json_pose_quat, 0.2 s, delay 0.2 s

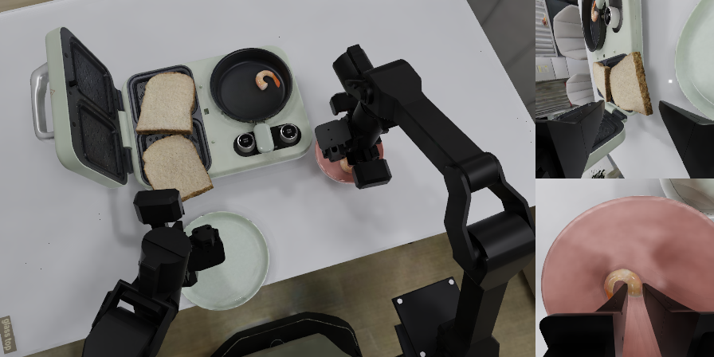R 400 -229 26, -3 5 -100, 100 -2 -3, 16. L 340 116 119, 81 -13 -57, -57 9 -82, 64. Camera 148 -2 766, 31 -7 -95, -23 -97 -1
{"right": {"position": [0.400, -0.229, 0.026], "rotation": [0.031, -0.713, -0.700, -0.006], "gripper": 0.016}, "left": {"position": [0.340, 0.116, 0.119], "rotation": [0.301, -0.576, 0.674, -0.351], "gripper": 0.064}}

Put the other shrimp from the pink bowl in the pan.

{"right": {"position": [0.401, -0.229, 0.038], "rotation": [0.031, -0.713, -0.701, -0.006], "gripper": 0.014}, "left": {"position": [0.340, 0.116, 0.120], "gripper": 0.065}}
